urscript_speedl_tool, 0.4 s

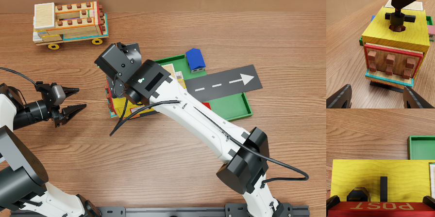R -82 696 339, -15 85 51, 97 2 25, 83. L -242 740 296, 83 32 46, 48 1 -88, 53. Camera 899, 0 94 34, 100 0 0

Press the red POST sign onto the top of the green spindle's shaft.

speedl(in_tool([-0.007, -0.009, 0.000, 0.00, 0.00, 0.00]), a=5) # right
rq_move(141) # right
speedl(in_tool([0.000, 0.000, 0.000, 0.00, 0.00, 0.00]), a=5) # left
rq_move(108) # left
